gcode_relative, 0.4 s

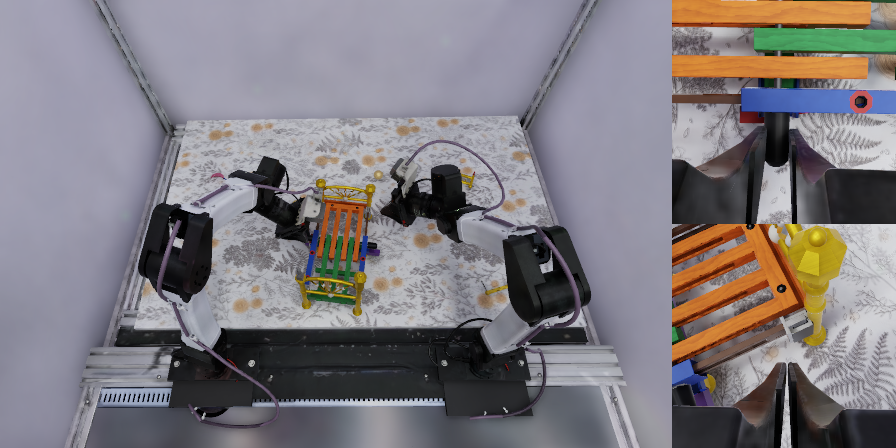R 360 -98 104, 45 79 -43, 84 -53 -10, 3. L 306 103 66, -10 -70 -71, -99 14 0, 15. Camera -180 10 949, 51 2 -86, 0 -100 -2

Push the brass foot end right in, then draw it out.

T1 G91 G1 X-12.6 Y25.3 Z-10.1 A5.1 B2.7 C-16.7 S3.6
T2 G91 G1 X0.3 Y0.3 Z0.2 A0.1 B-0.1 C0.0 S0.0
